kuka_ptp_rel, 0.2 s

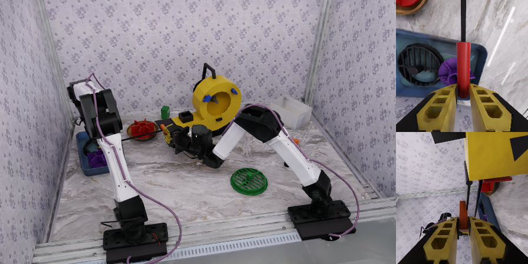R joints 53 137 74 65 15 96, 403 168 129, 78 63 4, -4 11 -99, 14. L joints 18 122 107 -78 10 93, 383 417 110, 1 -17 -98, -95 -30 5, 18. Camera -735 226 941, 80 -13 -58, -16 -99 0

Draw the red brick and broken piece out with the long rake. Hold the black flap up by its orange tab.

R: GRIP(0.0)
L: PTP_REL {A1 -0.56, A2 -0.18, A3 -0.28, A4 0.18, A5 0.04, A6 -0.52}
L: GRIP(0.0)
